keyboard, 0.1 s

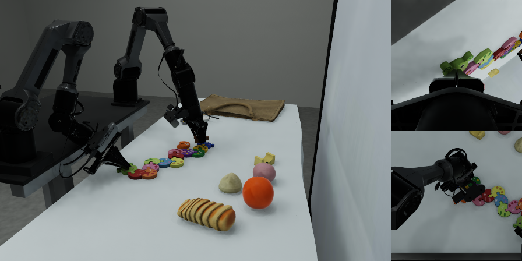R -208 435 899, 79 61 1, 42 -56 72, 0. L 11 414 1080, 24 97 9, 34 0 -94, 49. Camera 459, 0 34 94, 100 0 0

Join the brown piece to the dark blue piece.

L> d1 x42
